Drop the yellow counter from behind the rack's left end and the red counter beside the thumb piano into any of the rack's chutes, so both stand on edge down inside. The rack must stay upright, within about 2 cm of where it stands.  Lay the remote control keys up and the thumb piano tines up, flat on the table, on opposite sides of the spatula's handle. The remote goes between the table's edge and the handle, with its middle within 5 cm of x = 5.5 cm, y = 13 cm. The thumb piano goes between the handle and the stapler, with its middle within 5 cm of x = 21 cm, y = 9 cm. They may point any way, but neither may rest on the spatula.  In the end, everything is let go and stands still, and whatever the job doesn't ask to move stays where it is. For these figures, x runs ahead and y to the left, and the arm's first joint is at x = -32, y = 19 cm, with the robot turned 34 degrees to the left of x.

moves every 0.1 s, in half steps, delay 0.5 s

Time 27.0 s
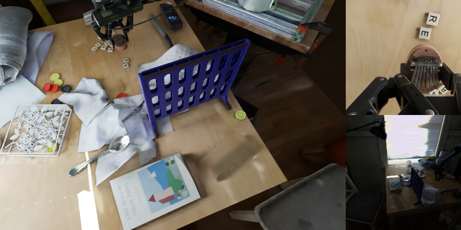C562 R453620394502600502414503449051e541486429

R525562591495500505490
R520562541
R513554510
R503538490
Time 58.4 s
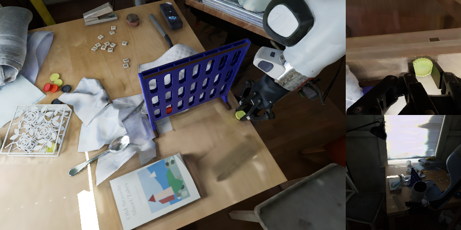C562 R554630319470595492525500403030e576485403

R503380480501502496490
R501336464501504494490
R500312445501504494490
R499306437499504492490
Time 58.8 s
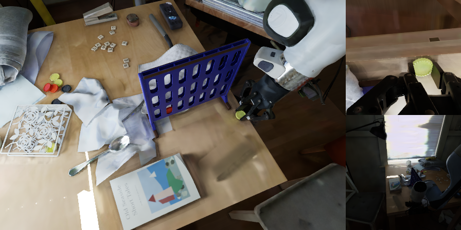C562 R554630319469595492525500403030e577484404

R502314434501504490490
R502324432502504488490
R489330438502504486490
R476332444502504484490
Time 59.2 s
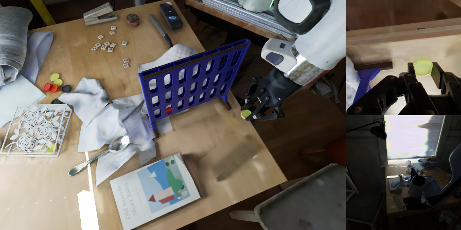C562 R554617313471595491522497403030e578480408

R464364468494512471490
R459392490488520458490
R456422512482528447490
R454438526478532442490
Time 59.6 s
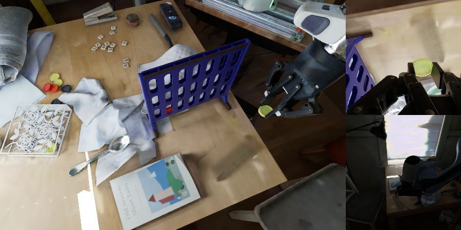C562 R553590300473596489518494402030e579475414

R452444535474532442490
R452446539472534441490
R451450547470534443490
R452452552468534443490
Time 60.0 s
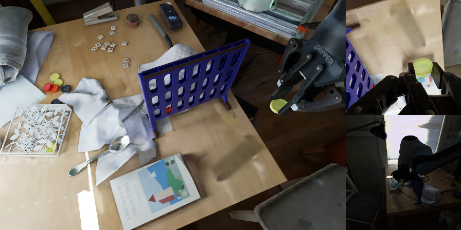C562 R547571293484598485507486401030e578474417

R452452554468534445490
R451452556468536445490
R453452556468536445490
R457450556468534443490
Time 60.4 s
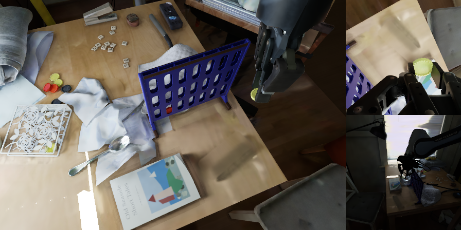C562 R536564296509596473480475405030e572472422

R458448554468534443490
R456444552466534444490
R458448552466536444490
R460454551466536444490
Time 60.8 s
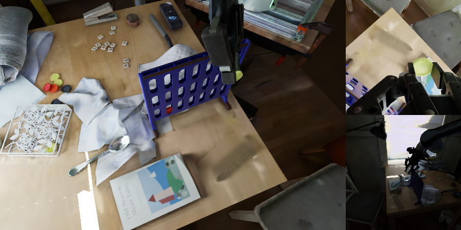C562 R523560302527585454452471417030e568471428

R472470553466536444490
R480484554463536446490
R493508547468530453490
R504526543471526461490
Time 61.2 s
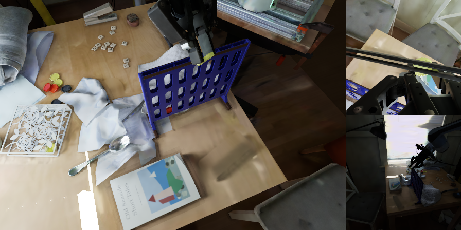C562 R512556308537567436428477434030e564470432

R510526526479516477490
R515520510484508488490
R514502500486502496490
R511488496488500498490
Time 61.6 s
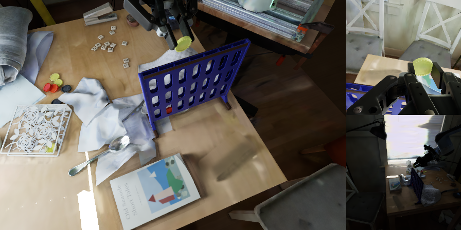C562 R504556316538545419411492454030e560470436

R509480495488500500490
R508476497488500500490
R508474497488500500490
R508474497490500501490
